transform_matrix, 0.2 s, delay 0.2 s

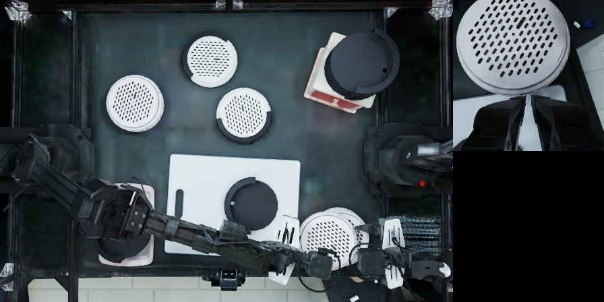R -203 -333 74, -1 38 -92, -100 -3 -1, 51. L -209 -168 61, -11 -49 -86, -98 20 0, 5. Camera 2 -5 867, 3 1 -100, 0 -100 -1
right matrix: 0.033 -0.999 -0.006 -0.203 -0.924 -0.033 0.382 -0.333 -0.382 -0.007 -0.924 0.074; gripper: 0.051
left matrix: -0.176 -0.979 -0.105 -0.209 -0.845 0.205 -0.494 -0.168 0.505 0.002 -0.863 0.061; gripper: 0.005

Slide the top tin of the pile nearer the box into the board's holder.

right matrix: -0.041 -0.999 0.011 -0.169 -0.914 0.042 0.404 -0.265 -0.404 0.006 -0.915 0.105; gripper: 0.050
left matrix: -0.181 -0.976 -0.119 -0.161 -0.819 0.217 -0.531 -0.128 0.544 0.001 -0.839 0.110; gripper: 0.004
